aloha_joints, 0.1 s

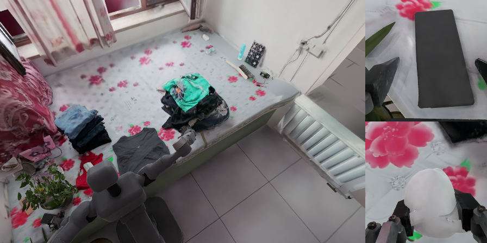R joints -47 -38 -41 93 102 -4 -32, 289 -677 71, 50 1 -87, 1 -100 -1, 45. L joints 2 36 85 -143 -93 -23 -49, 209 544 35, 54 56 -63, 71 -70 -1, 88. Camera -528 -175 1701, 49 -31 -82, -54 -84 0
[0.034, 0.627, 1.484, -2.488, -1.617, -0.404, -0.856, 1.00, -0.823, -0.661, -0.720, 1.628, 1.785, -0.075, -0.558, 0.51]

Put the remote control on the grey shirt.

[0.022, 0.609, 1.507, -2.493, -1.611, -0.430, -0.878, 1.00, -0.825, -0.660, -0.722, 1.627, 1.784, -0.075, -0.559, 0.44]
